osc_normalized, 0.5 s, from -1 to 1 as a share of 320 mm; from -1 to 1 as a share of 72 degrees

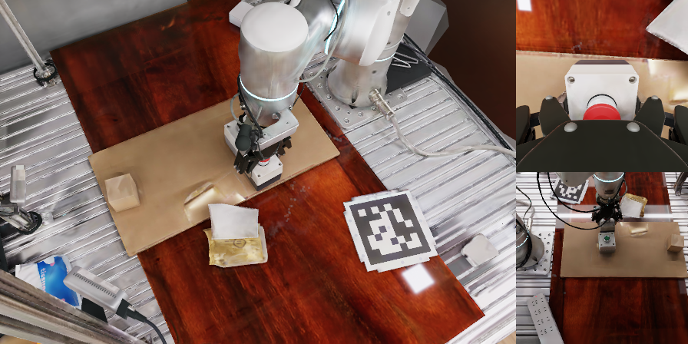R 373 127 62, 1 0 -100, 100 7 1, 71. Camera 612 510 893, -24 -40 -89, -88 47 3

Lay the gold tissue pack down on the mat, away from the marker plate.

[0.001, -0.001, 0.000, 0.003, 0.001, 0.002, -1.00]
